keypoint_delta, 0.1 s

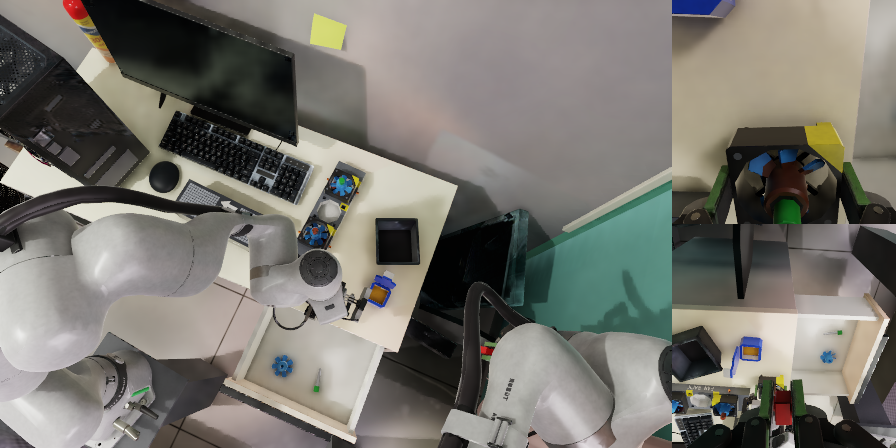R 287 821 3, -25 97 8, -31 0 -95, 12. L -31 1116 149, -1 100 0, -39 0 -92, 73. Camera 1147, 1 96 29, 100 -1 0

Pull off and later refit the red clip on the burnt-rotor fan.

R502500502496501488503500510 L502501501515501536484501462
